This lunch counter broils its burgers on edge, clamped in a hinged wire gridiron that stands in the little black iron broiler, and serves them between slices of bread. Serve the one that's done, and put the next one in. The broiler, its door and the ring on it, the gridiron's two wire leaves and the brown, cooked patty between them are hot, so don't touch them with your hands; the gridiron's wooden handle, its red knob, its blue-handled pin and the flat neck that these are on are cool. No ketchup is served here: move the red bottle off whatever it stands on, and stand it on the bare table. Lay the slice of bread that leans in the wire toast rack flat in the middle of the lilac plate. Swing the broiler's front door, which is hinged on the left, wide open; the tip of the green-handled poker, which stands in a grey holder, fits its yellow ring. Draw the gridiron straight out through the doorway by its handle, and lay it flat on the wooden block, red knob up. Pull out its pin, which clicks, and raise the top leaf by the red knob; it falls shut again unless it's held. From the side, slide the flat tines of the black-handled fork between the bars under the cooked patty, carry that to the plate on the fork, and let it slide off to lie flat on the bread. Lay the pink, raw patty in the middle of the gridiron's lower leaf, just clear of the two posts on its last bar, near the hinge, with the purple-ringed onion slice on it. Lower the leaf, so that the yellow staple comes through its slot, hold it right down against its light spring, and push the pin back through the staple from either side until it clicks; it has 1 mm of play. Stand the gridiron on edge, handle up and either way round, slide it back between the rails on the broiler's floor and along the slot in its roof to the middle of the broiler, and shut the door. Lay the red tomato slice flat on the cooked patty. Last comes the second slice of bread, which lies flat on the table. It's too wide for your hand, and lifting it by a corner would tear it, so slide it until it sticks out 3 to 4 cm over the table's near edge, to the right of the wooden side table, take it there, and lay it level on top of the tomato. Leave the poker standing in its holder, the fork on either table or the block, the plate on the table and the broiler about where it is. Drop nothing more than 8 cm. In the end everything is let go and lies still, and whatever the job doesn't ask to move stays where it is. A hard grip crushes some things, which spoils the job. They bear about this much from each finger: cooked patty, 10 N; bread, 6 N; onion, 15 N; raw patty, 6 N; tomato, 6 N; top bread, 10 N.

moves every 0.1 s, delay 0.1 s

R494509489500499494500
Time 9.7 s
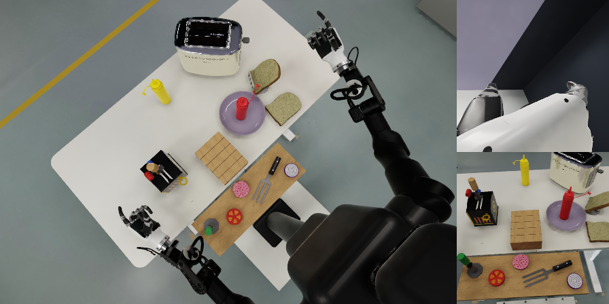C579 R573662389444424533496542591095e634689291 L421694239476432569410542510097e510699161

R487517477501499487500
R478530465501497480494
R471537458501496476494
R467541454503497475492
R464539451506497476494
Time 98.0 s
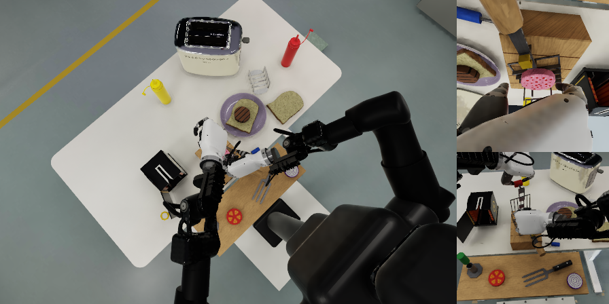C579 R502707284458583536435500424067e587624300 L484672292470594516544499590027e482630187

R565491505486509488500
R566499515483513493500
R565503517482516500500
R564518514484516494500
R561529510486513487500
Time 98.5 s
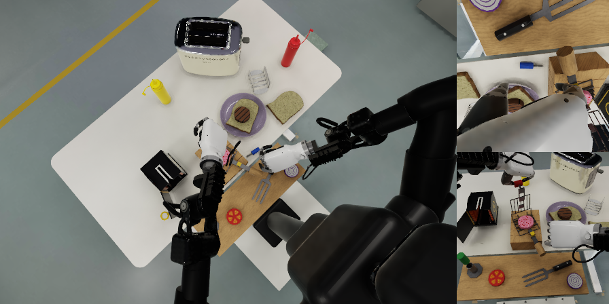C579 R538706286475595519421492439067e614616305 L484672292470594516544499590027e482630187

R553537504487511486500
R548541501488513487500
R538537499490511490500
R528529499491509493500
R514516499495505496500
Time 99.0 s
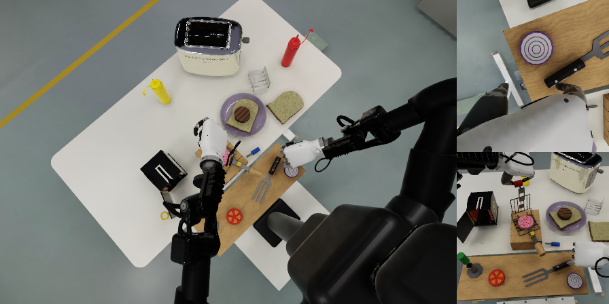C579 R562724288498600501410499457067e624621307 L484672292470594516544499590027e482630187

R505505500
Re504502500
hold
hold
R500503490502500501500
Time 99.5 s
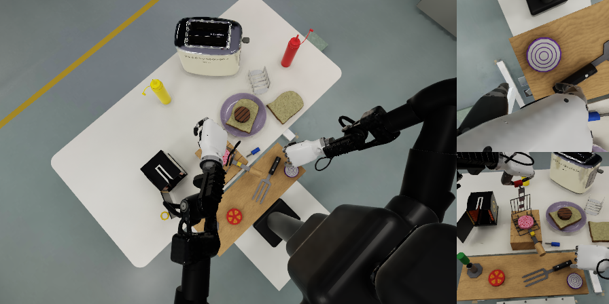C579 R565726288501600498408500460068e625624308 L484672292470594516544499590027e482630187

R499505479505500502500
R501503480
R501505483501499501500
R499507485503500502500
R500507481503499501500
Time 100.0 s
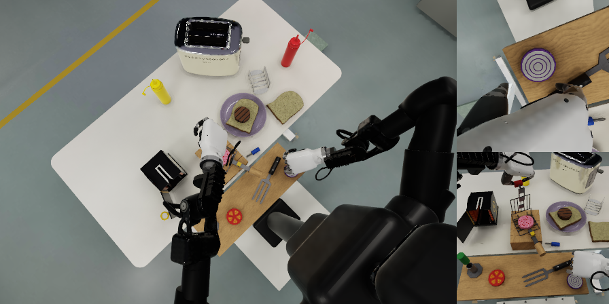C579 R565728283498600504408500461068e622627309 L484672292470594516544499590027e482630187

R500504488
R500506493e506513502
R500507497501500501500e509516503
R502509500502501501500
R501508500
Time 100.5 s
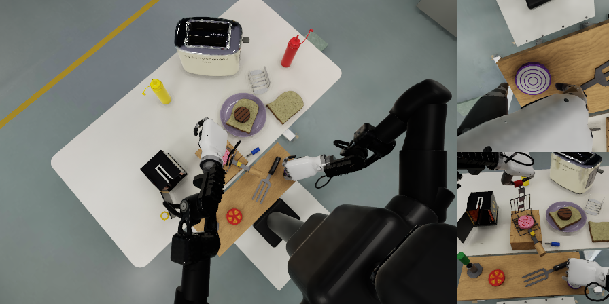C579 R565731277496600508409500459068e620634311 L484672292470594516544499590027e482630187

R500507498501500500500
R499507499502500501500e505514501
R499506499e509513501
R501504500
hold
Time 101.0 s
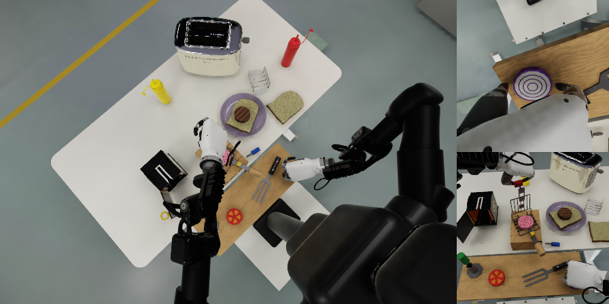C579 R565735277495599511409499460068e621640312 L484672292470594516544499590027e482630187

hold
hold
R500500501500500500481
R500500501500500500481
R500500500500500500492
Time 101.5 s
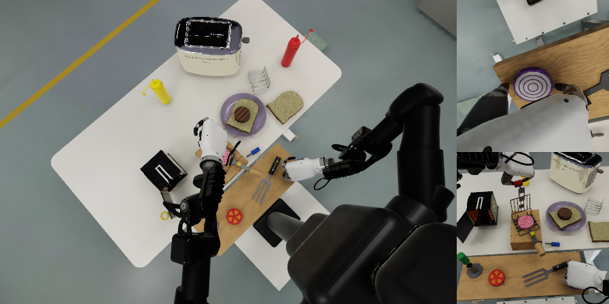C579 R565735277495599511408500460060e621640312 L484672292470594516544499590027e482630187

hold
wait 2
R498488501501499500500
R495476501501498500500
R481467505503493501500
R470464509505489502500
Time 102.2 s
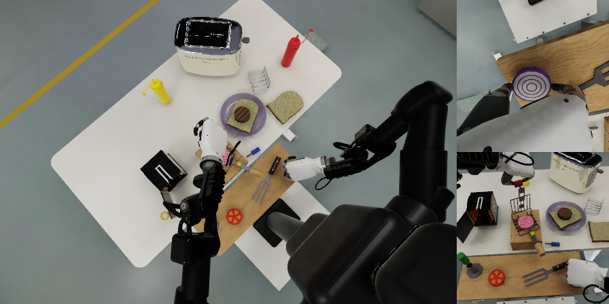C579 R563729277496599511410501457056e622635311 L484672292470594516544499590027e482630187

R469467509504490504500
R474473507502493504500
R486486504502497502500
R495495503
R500499500
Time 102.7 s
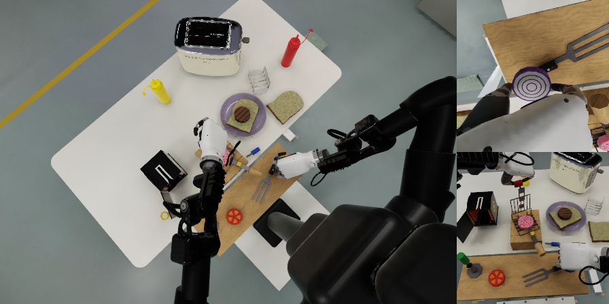C579 R552718280490598515416500446056e622625309 L484672292470594516544499590027e482630187

hold
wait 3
R490490503505499502500
R480480507510497504500
R462472508510494507500
R450470509510493509500
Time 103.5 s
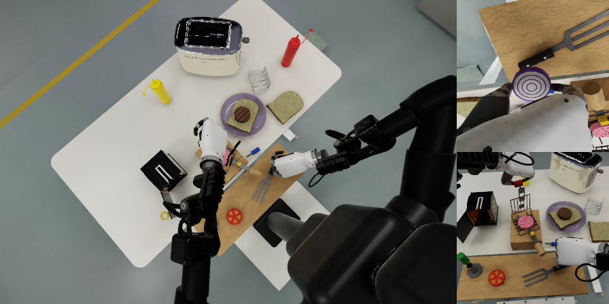C579 R547712282486596523417502444055e619623308 L484672292470594516544499590027e482630187

R442470504509494512500
R439472496507495514500
R437486493513497513500
R437499493520499512500
R449509492517498508500
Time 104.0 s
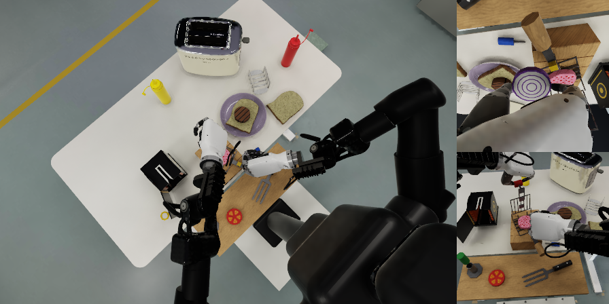C579 R520700284466586538421495439055e604622306 L484672292470594516544499590027e482630187

R460511496512497505500
R470510504506498503500
R477508506502499502500
R483507507
R486507505
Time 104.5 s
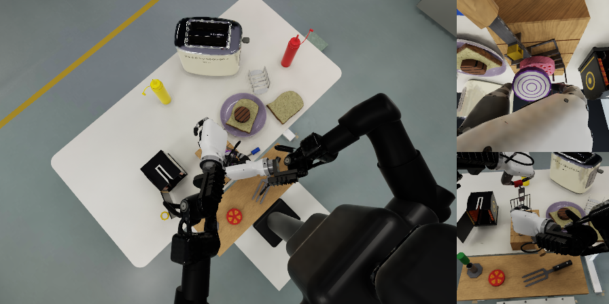C579 R499704284456573552423499436055e585629300 L484672292470594516544499590027e482630187

R490507505
R492507503e491501494
R496505501e493498494
R498500500
hold
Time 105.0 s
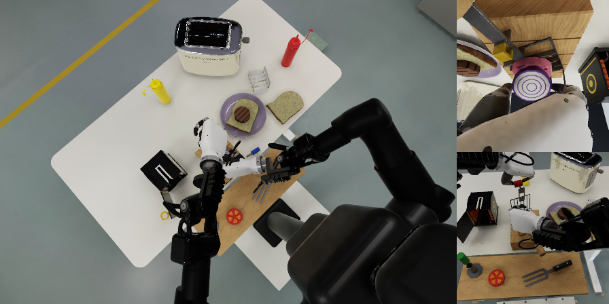C579 R495707286456573552423500436055e581631298 L484672292470594516544499590027e482630187

hold
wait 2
R499499500500500500514
R499499500500500500514
R499500500500500500506
hold
